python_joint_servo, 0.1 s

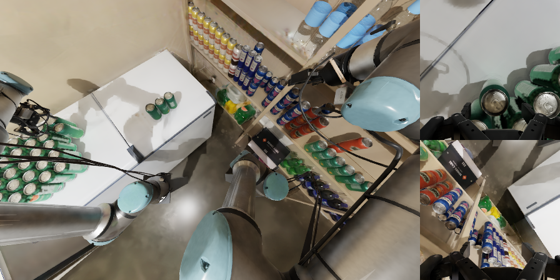R joints 45 -127 112 -95 -71 -41, 370 -359 421, 46 0 -89, 0 100 0, 88. L joints 133 -66 89 -113 -90 -38, 372 828 143, 0 -1 -100, -99 15 0, 87. Camera 76 2 768, 27 -5 -96, -6 -100 3
right.servo_j([0.789, -2.218, 1.947, -1.661, -1.242, -0.718])
right.gripper.move(0.088)
left.servo_j([2.323, -1.150, 1.556, -1.974, -1.573, -0.663])
left.gripper.move(0.087)

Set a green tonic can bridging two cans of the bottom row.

left.servo_j([2.321, -1.126, 1.588, -2.028, -1.573, -0.664])
left.gripper.move(0.088)
